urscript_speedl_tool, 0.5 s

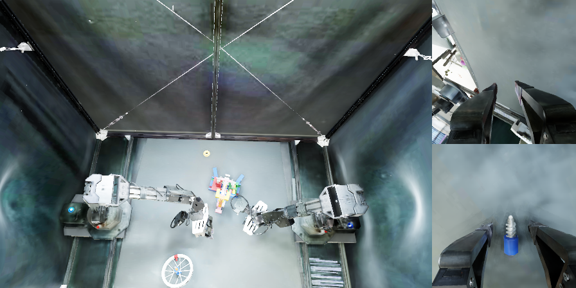R 185 1254 204, -22 96 15, 55 0 83, 41. L 10 1162 124, 35 77 -53, 10 53 84, 22. Camera 1269, 2 90 43, 100 -3 0

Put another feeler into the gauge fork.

speedl(in_tool([0.000, 0.000, 0.000, 0.01, 0.01, 0.01]), a=5) # right
rq_move(255) # right
speedl(in_tool([0.000, 0.000, 0.000, 0.00, 0.00, 0.00]), a=5) # left
rq_move(161) # left
